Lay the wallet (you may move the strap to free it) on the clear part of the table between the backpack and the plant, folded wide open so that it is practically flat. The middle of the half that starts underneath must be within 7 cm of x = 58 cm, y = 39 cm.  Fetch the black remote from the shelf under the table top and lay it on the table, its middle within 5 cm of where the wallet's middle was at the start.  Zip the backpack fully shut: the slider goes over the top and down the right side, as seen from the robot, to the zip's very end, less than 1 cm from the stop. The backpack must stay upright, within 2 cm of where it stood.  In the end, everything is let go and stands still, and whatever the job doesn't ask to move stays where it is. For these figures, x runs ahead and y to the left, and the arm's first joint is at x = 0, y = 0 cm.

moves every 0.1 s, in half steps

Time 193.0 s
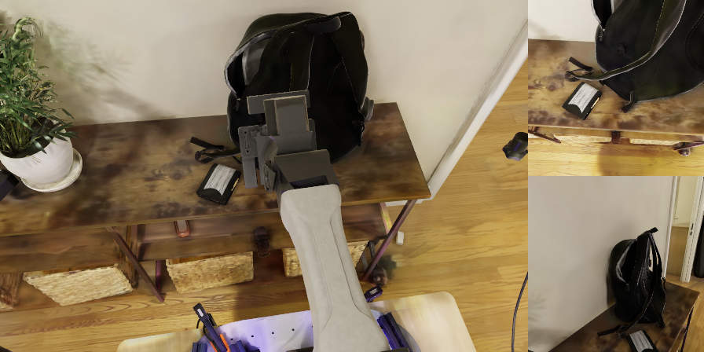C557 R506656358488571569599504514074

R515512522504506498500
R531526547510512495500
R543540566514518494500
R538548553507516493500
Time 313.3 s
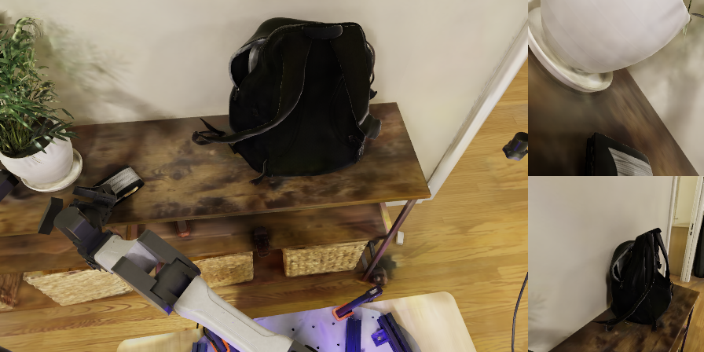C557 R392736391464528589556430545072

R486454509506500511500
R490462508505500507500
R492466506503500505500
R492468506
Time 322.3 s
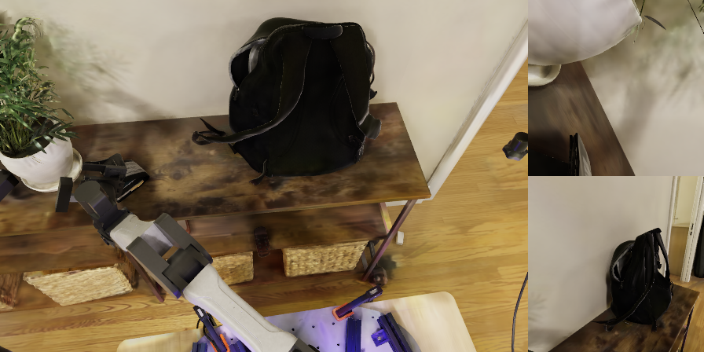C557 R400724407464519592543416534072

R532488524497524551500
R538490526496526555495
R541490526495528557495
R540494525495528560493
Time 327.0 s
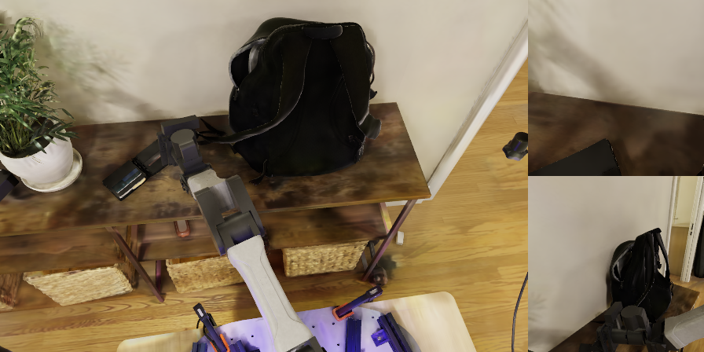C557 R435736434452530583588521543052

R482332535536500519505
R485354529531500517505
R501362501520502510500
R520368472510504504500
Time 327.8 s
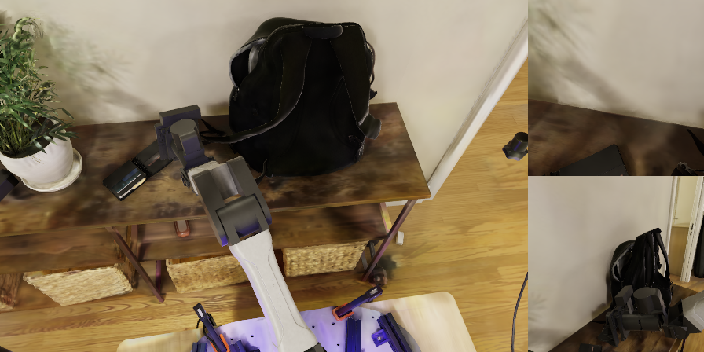C557 R440718424453532582588520543057

R536444457495510493508
R542460447490512491508
R550468429484512485505
R538458448490510491500
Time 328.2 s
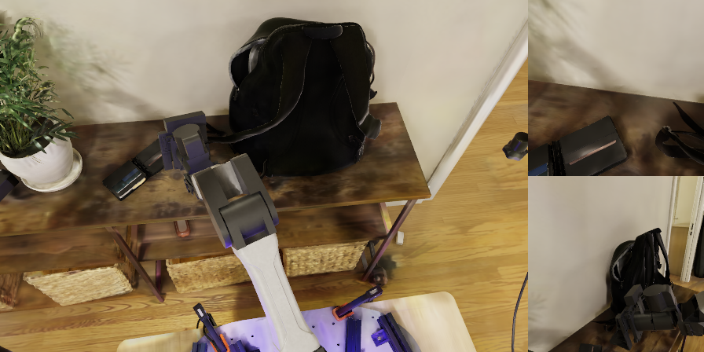C557 R446718415457543580590518538066

R538454448491510489500
R541458443488510489500
R550468424482510484500
R539468441487510488500
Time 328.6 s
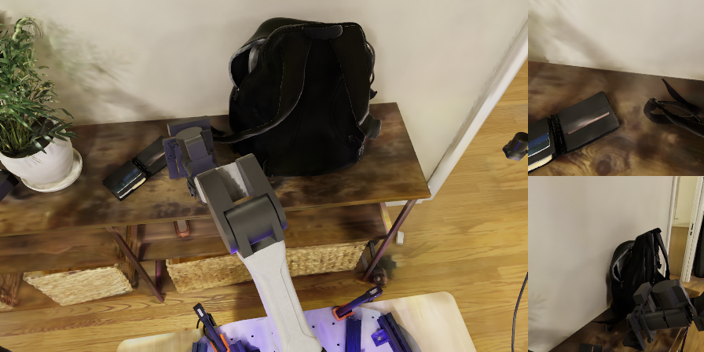C557 R452717406462552576592516535066

R541472440487510488506
R543476434485510487506
R554482419481510483505
R543478437485510487500
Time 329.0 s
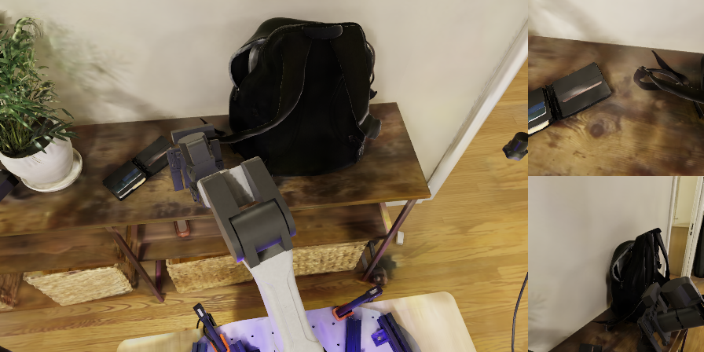C557 R458718396467563571594513532072

R546480439487510488500
R553488438487510488500
R564496426482510487500
R554492443487508488500
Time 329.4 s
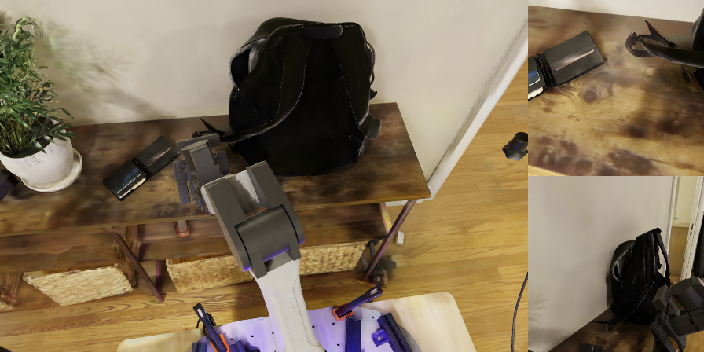C557 R464720386472571564595510530072

R557494449488508489500
R567496453491508489500
R581502446489508488500
R567496458492506490500
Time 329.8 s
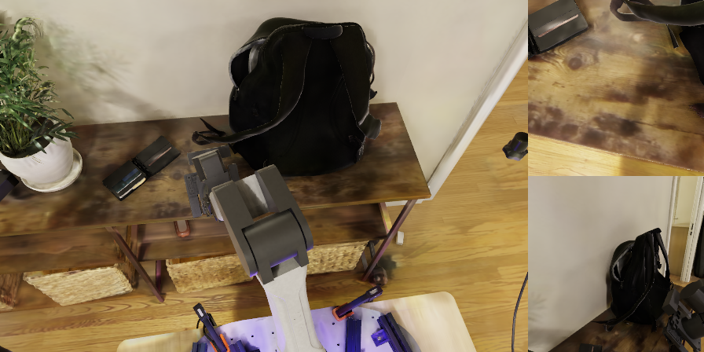C557 R472724378478578558596508527072

R562500461492504490500
R560502460493504493500
R568510451490502491500
R556504462493502493500
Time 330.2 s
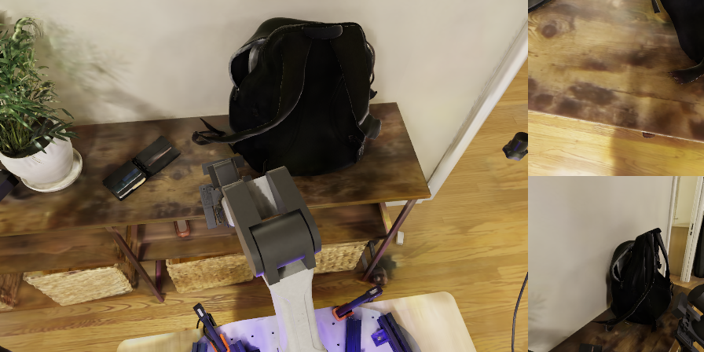C557 R482728371483584552597504524072

R551514468496504496500
R548522473500504500500
R554534473503506500500
R542524489507506501500
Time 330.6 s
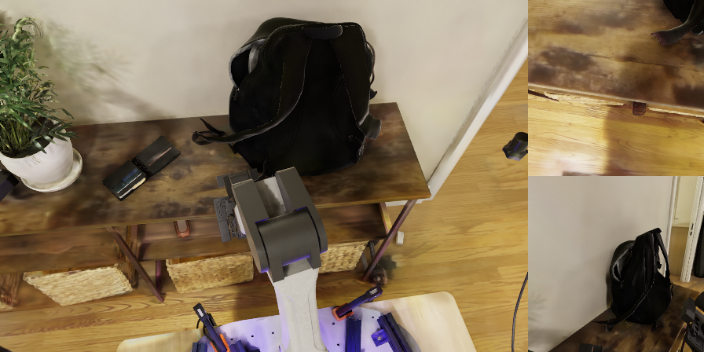C557 R490734364487587547598503521072

R537536501509506502500
R533552505510506504500
R542570498509508502500
R537556495507506501500
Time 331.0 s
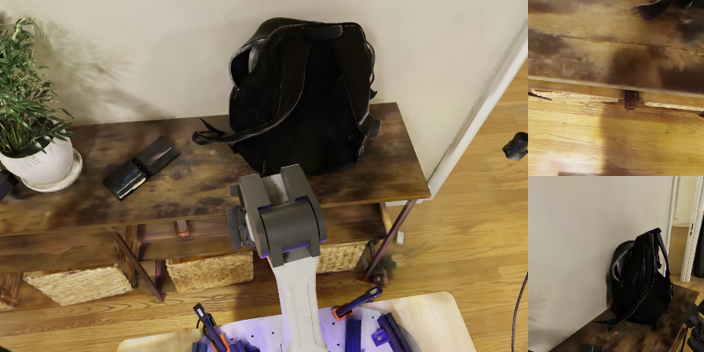C557 R496742363488587548598503518072

R531552501509506502500
R525550514513506504500
R529564515513506504500
R526552510511506502500
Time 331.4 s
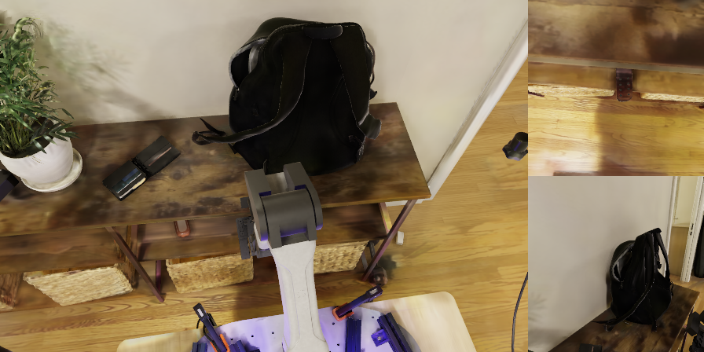C557 R501753361490588546599503515072

R519552515514504502500
R508552526519500503500
R509566529519500503500
R509548529516500503500
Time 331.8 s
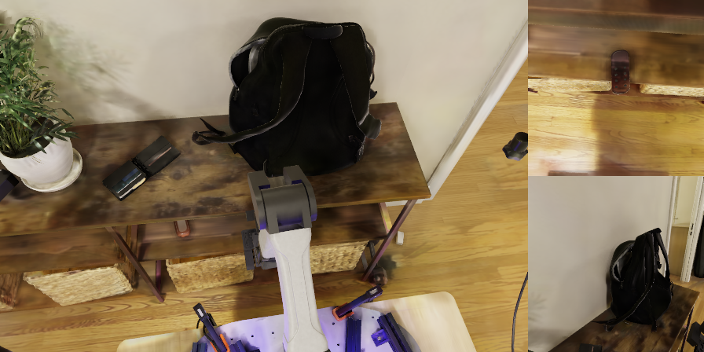C557 R504766358491589545599503514072

R506546535519500503500
R502548542520500505500
R501564544520500505500
R503548530516502503500
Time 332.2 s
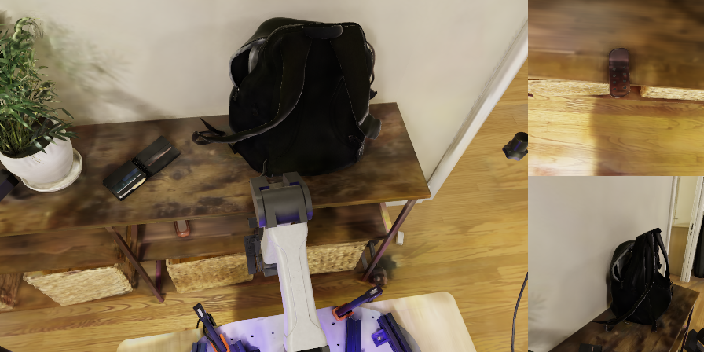C557 R505777360490587547599503514072

R503548530517502502500
R499552540521502503500
R498566550524502503500
R499548537520500502500
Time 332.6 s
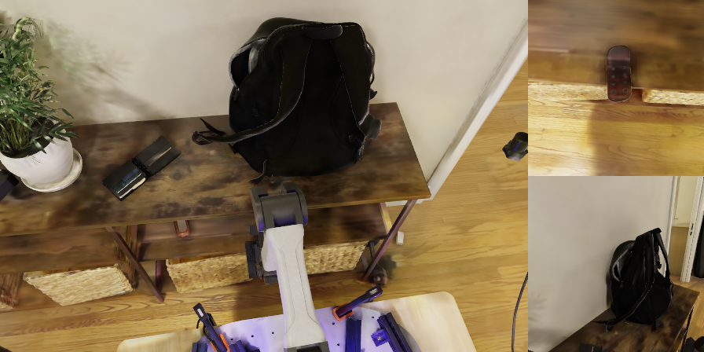C557 R505789362490586551599504514072

R500546535520500502500
R500544545521502503500
R499548552524502503500
R499540540519502503500
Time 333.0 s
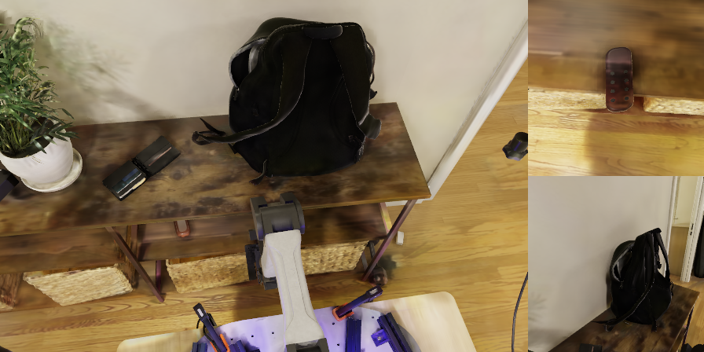C557 R504800366489583555599503515072

R500528533517502502500
R500520533516502503500
R500514535516502503500
R502510531514502502500
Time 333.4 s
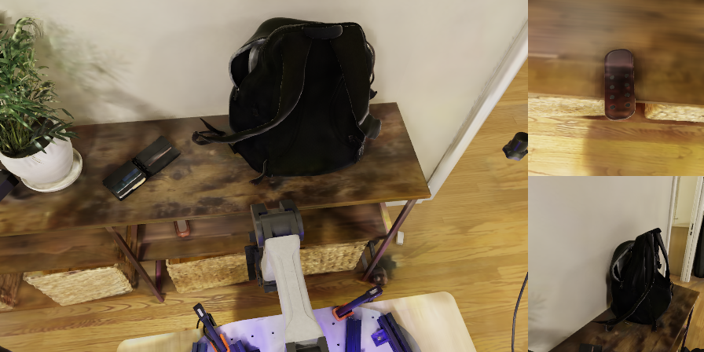C557 R504806369488580558599504515072

R501508525511502502500
R503506521511502502500
R501506520510502501500
R502508518510502501500
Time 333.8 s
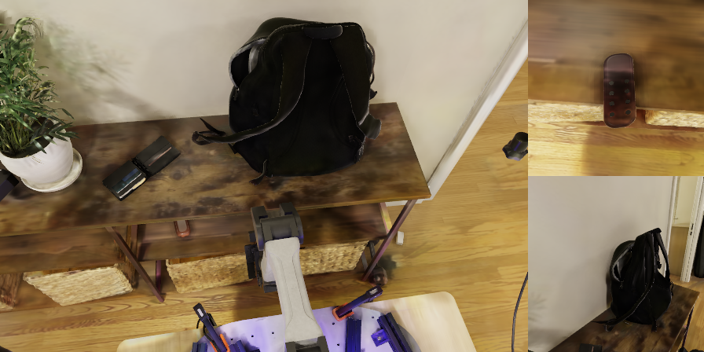C557 R503809371488579560599504515072

R502506518510502501500
R504502514509502502500
R505498510507502501500
R503494508507502501500
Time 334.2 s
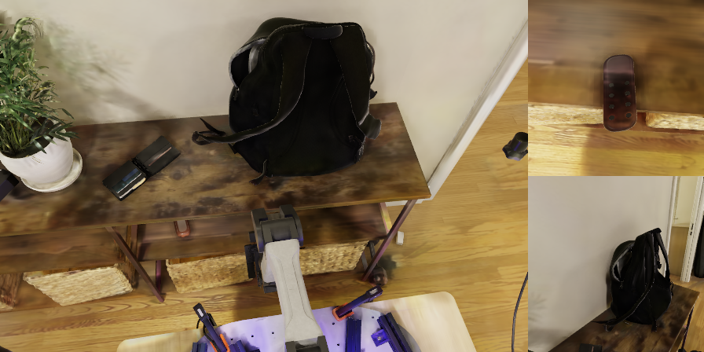C557 R503810372488578561599504515072

R505492510507502501500
R505492510507502501500
R505492510507502501500
R503494508507502501500
R502496504
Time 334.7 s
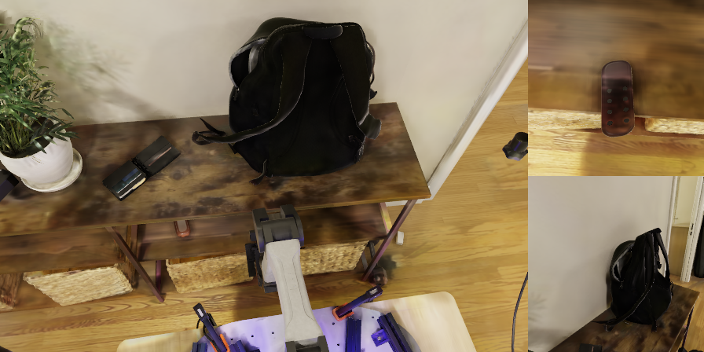C557 R504809373488577563599504514072

hold
R501500496
R503502494
R501502493
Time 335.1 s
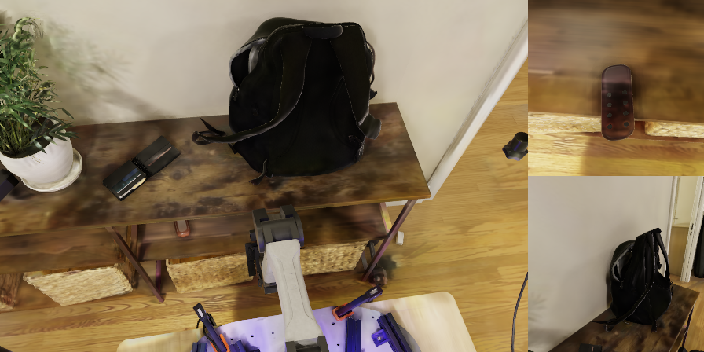C557 R504809374488576564599504514072

R501502493
R501502496
hold
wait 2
R498516523497500500500
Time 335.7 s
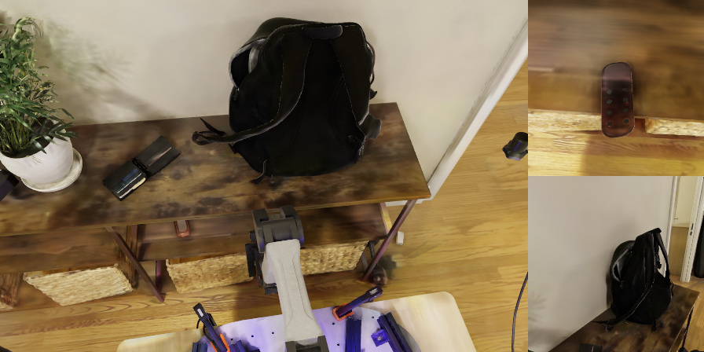C557 R504809373488576564599504514072

R494532546
R491544564496498499500
R493546558491498498500
R497540527486498498500
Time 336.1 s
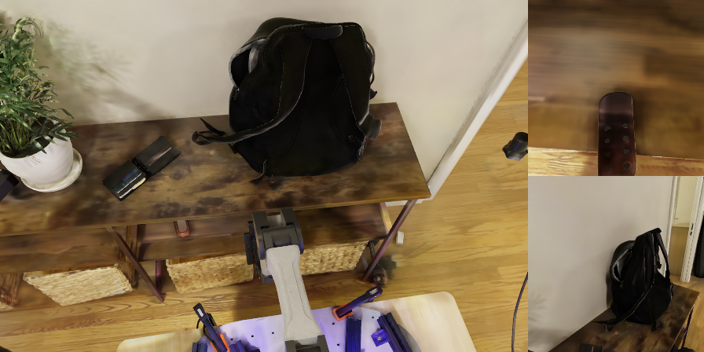C557 R502813386487572568599504515072

R500542506481498497500
R503544494479498497500
R501546496481496497500
R501538499481496497500
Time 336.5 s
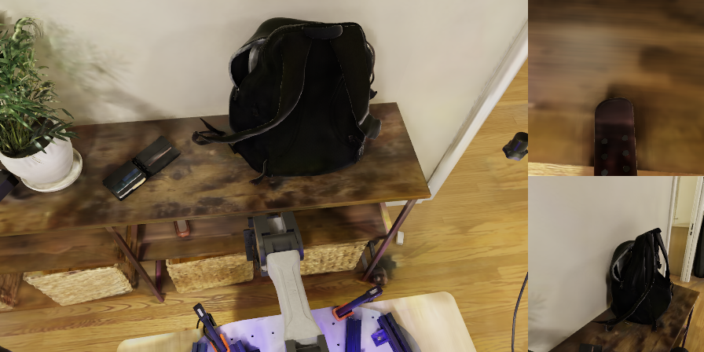C557 R502818389488575565599504514072

R500532500484496497500
R498522496486496498500
R500520494489496498494
R500520494489496498494
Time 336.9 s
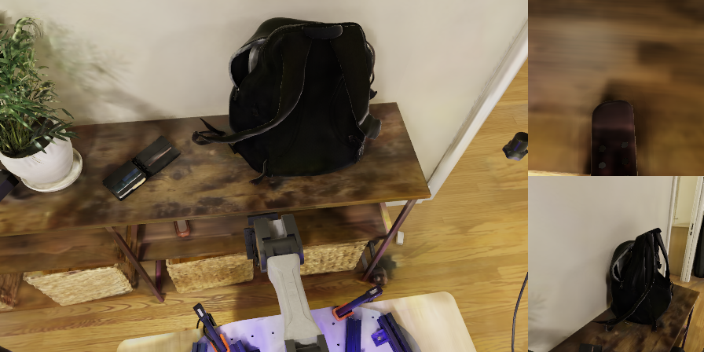C557 R501821391488577563599504514066

R499522499490498499500
R497522500490498499500
R499518499490498499500
R498512496490498499500
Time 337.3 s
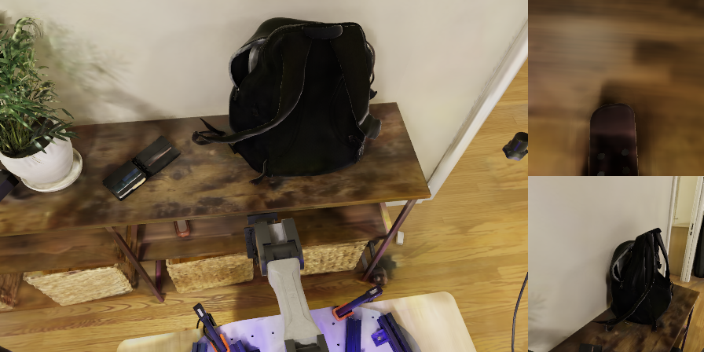C557 R501823392488577563599504514066

R500510492490498499500
R500508492491498498500
R498506493493498499500
R498506493493498499500
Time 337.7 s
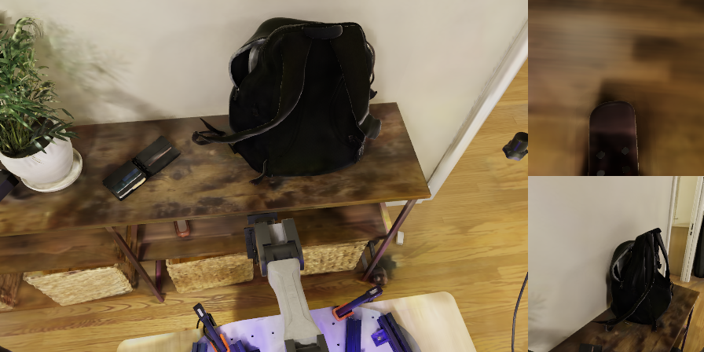C557 R501823392488578561599503514066

R500504494
R498502496
R498502496
hold
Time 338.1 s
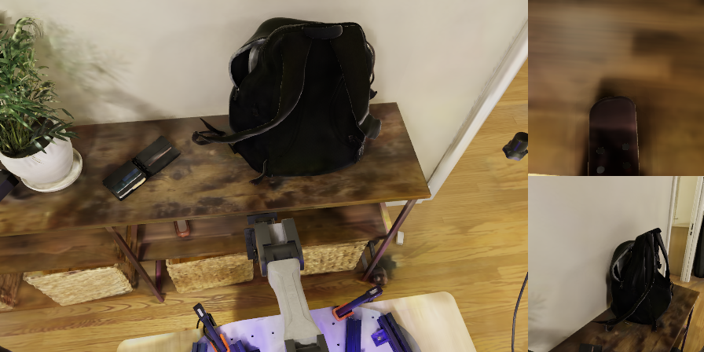C557 R501824391489580559599503514066

hold
R497498503
R499498504
R499498504
hold
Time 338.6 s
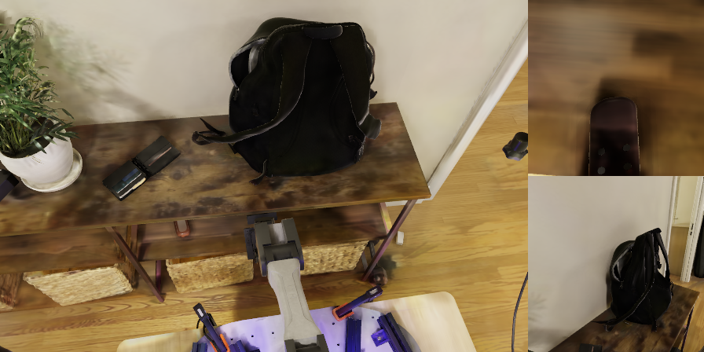C557 R501824391488580559599503515066

hold
hold
hold
R500500500500500500460
R500500500501500501460
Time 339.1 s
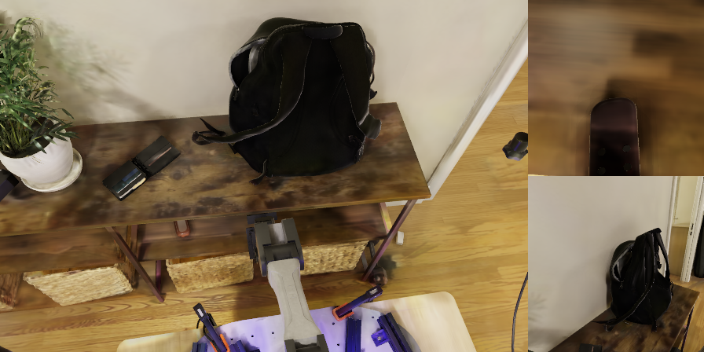C557 R501824391488580559599504515047

R500500500500500500460
R500500500500500500460
R500500500500500500460
R500500500500500500460
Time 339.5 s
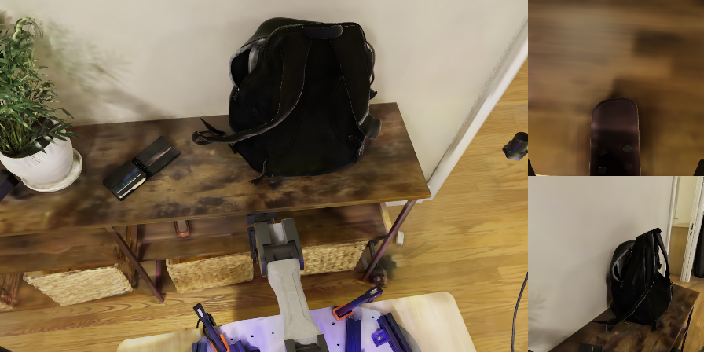C557 R501824391488580559599504515041

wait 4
R499478510
R497456519
R497438516
R497420521
R496406529510500501490
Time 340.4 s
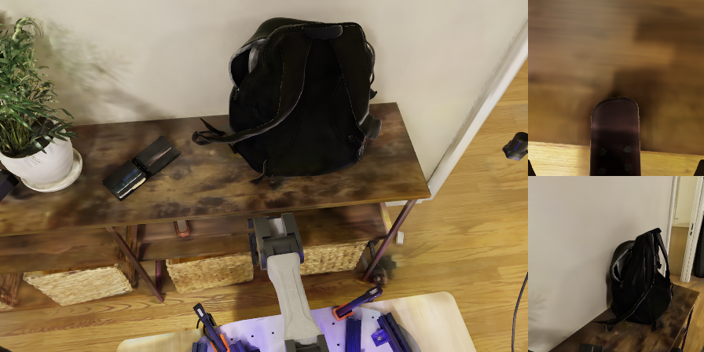C557 R502823385489584553599504515041

R495396536517500502490
R496402529524500503490
R498414520529502504490
R500424508531502504490
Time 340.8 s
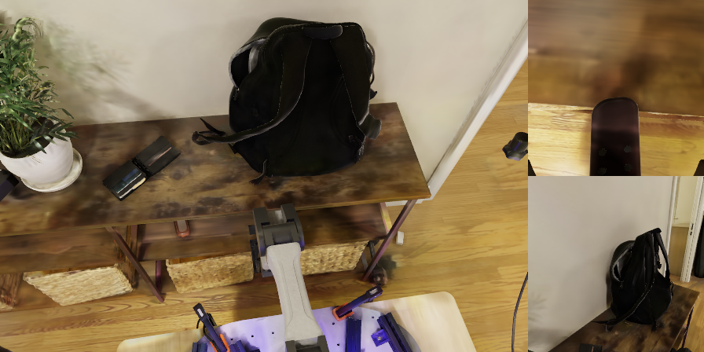C557 R504817375489586549599504515041

R497434524529502504490
R499414516527502503490
R501388511529502504490
R498348520526504504490
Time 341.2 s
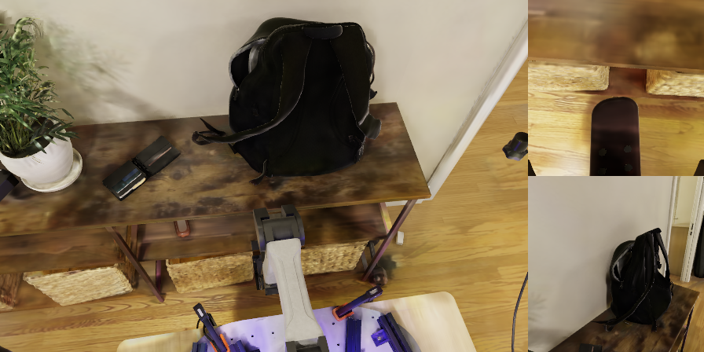C557 R506812358490588547599504515041

R493328534524502503490
R489360569527502503490
R482352583527502503490
R482346567521504503490
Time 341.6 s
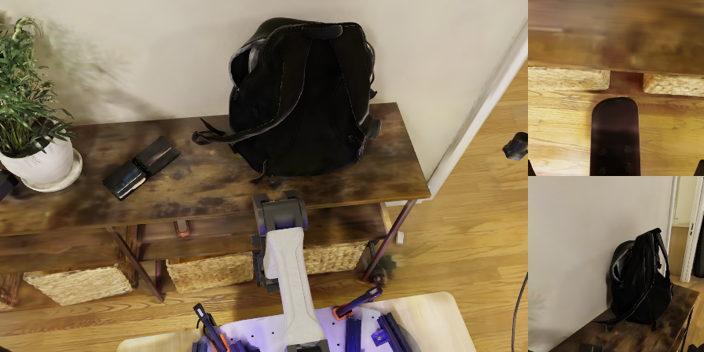C557 R506797358490587548599504515041

R479328538514502502490
R472326526510498501490
R463336523507496501490
R460338521507496501490
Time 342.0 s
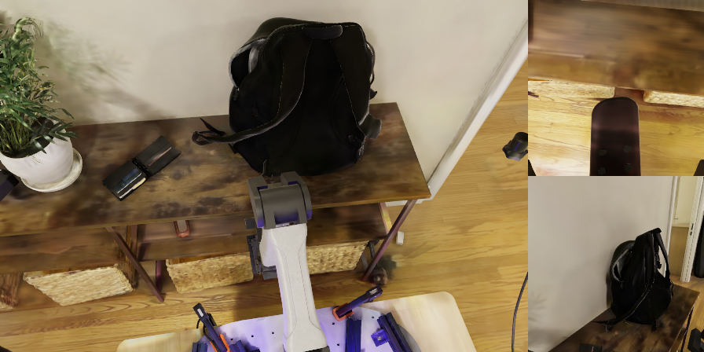C557 R502770360487586550598504519041

R460340512506496500490
R463344502503496500490
R463348502501496499490
R465354503499498499490
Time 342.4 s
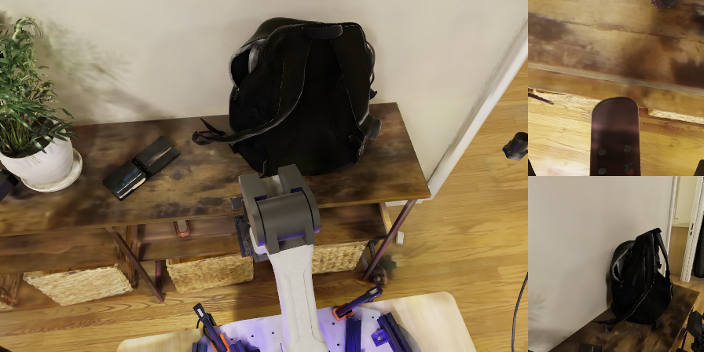C557 R496749362483584552597504524041

R456372525500496497490
R449388548501494499490
R448414569506496500490
R454428572507496501490
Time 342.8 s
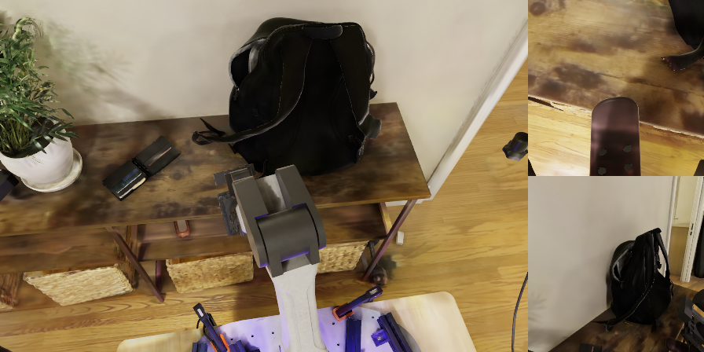C557 R487733370480583552595505530041

R460440569507496501490
R471458547
R470482548503498500490
R467508548500496497490
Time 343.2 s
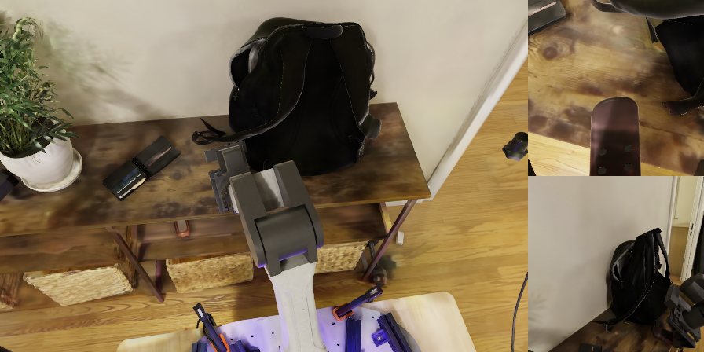C557 R481726382478580556595505531041

R474518538
R473522545
R474522552
R471530565
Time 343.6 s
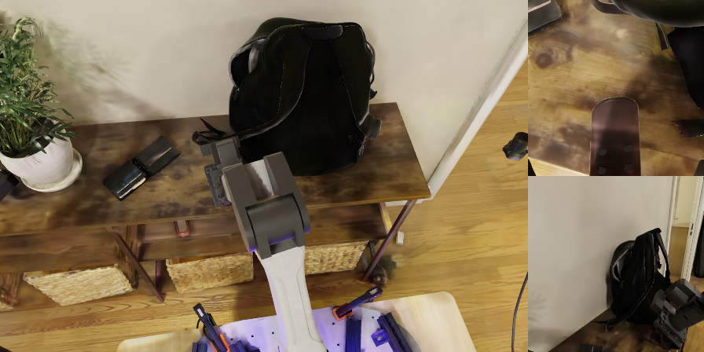C557 R477732390478581554595505532041

R473532559
R478526542
R483520528
R486516522
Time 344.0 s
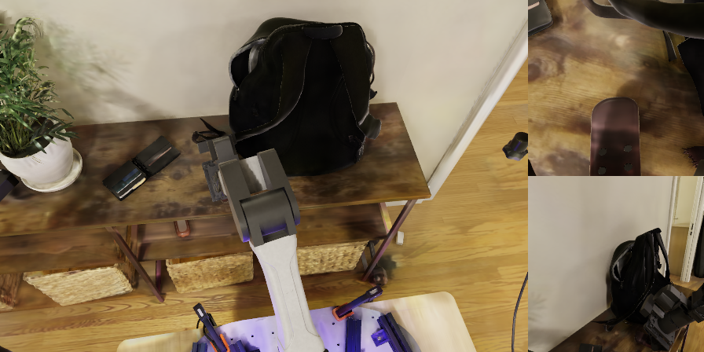C557 R475738396478582553595505532041

R487506518
R489508515
R488506513
R488506516507500501490
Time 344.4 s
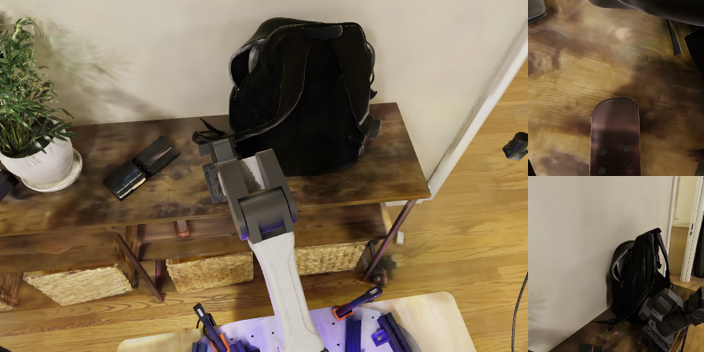C557 R475742396478583552595504532040

R487498518507500501490
R487496521509500502490
R484492526511500502490
R484496526511500502490
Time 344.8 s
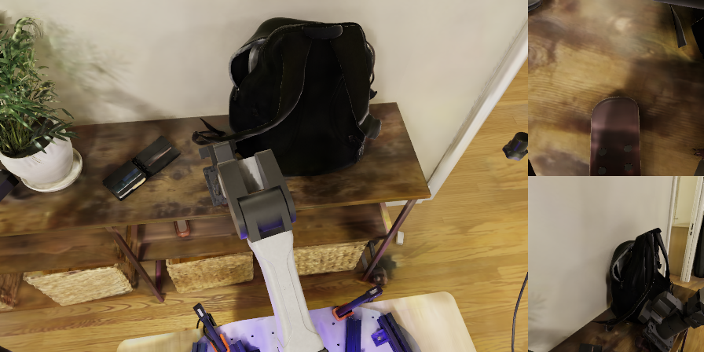C557 R475745395479584550595504532040

R486498525511500502490
R484494526511500502490
R486490522511500502490
R486490522511500502490
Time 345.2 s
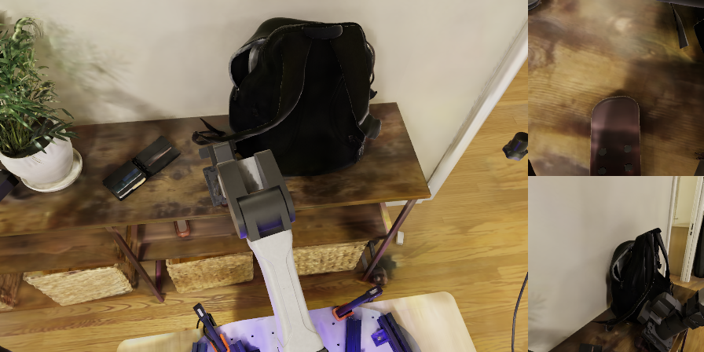C557 R475746396479583551595504532040

R487490521511500502490
R487490521511500502490
R487490521511500502490
R488490519509500502490
R491490516507500501490
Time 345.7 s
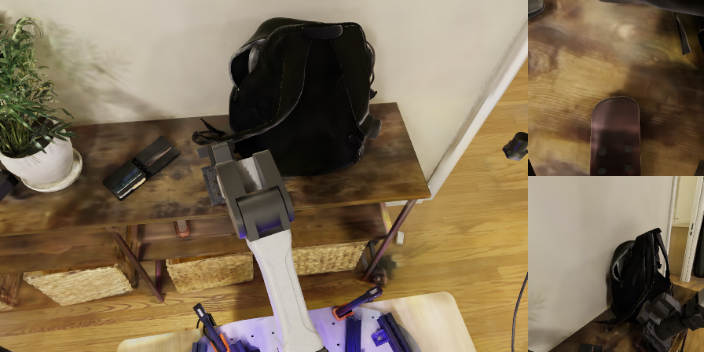C557 R474746397478582553594504533040

R496492510
R499492507
R502494504
R503494503
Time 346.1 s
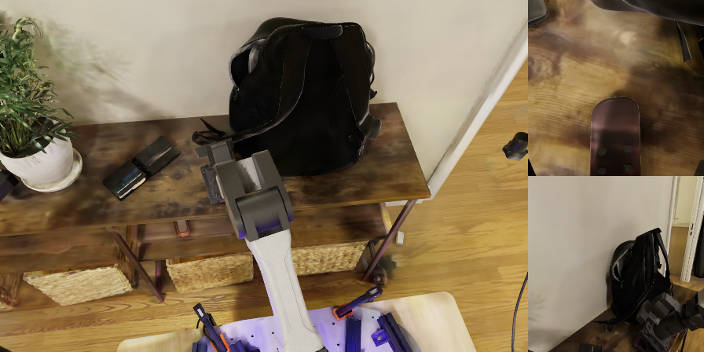C557 R473745398477581554594504533040

R501496501
R503496500
hold
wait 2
R501498499500500500523
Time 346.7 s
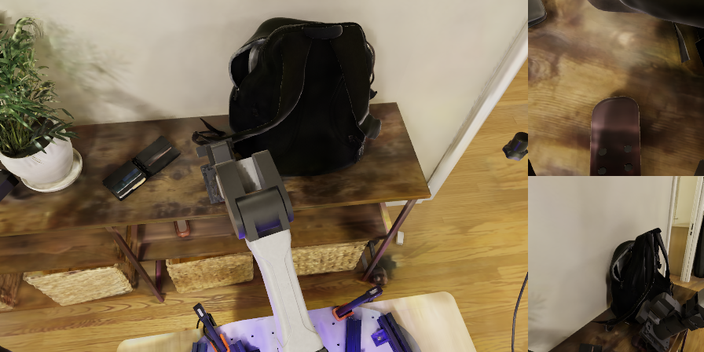C557 R473745399478581554594504533040

R500498500500500500523
R500498500500500500522
R501498499500500500505
hold
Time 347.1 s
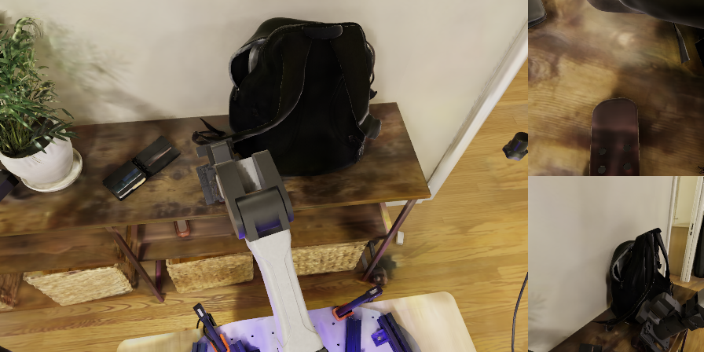C557 R473745399478581555594504533063

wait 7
R491460522512500505500
R484422545523500510500
R475384566536500514500
R472354582546500517500
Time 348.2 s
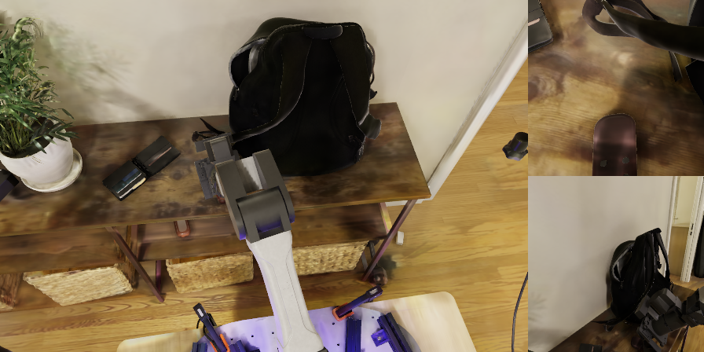C557 R472738403476576561594504533063

R474360579548510516500
R481384563543520512500
R489420542536530505491
R493444526530538503491
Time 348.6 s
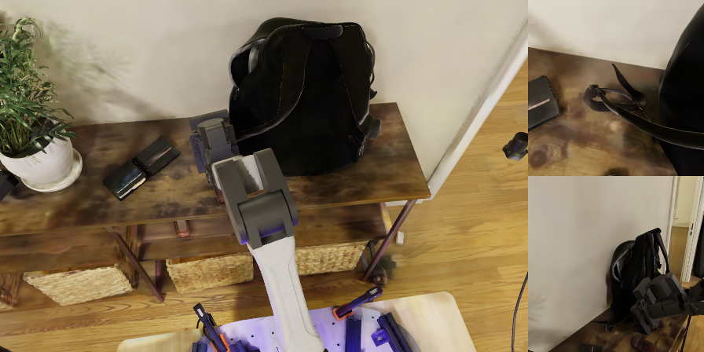C557 R469721413478559578597501526054

R498450520527544503491
R503444524529548504500
R509438529533550505491
R512434532533552505500
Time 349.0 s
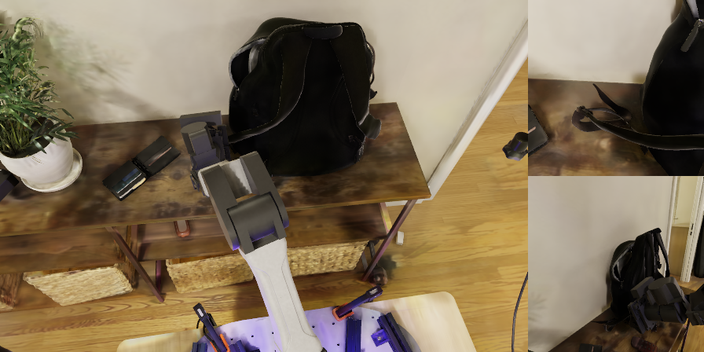C557 R468717414493551586599497510047

R510432533534552507492
R508432536536552508500
R508438536537552507492
R512454535533552505500
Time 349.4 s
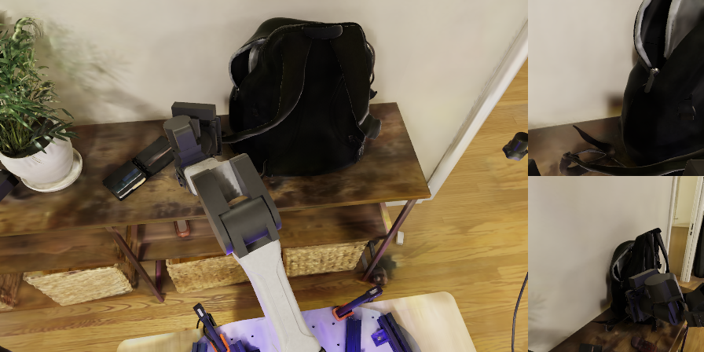C557 R468703419516533593599500484034

R522478538530548500488
R530502538525542496494
R531520531517534493495
R530524527512528492496
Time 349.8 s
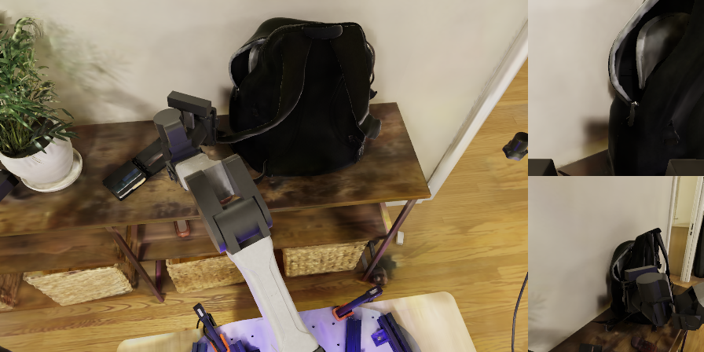C557 R470698425532520593594504467026

R527520524511522491490
R524514524510518492500
R521518522507514493500
R518522519507512493500
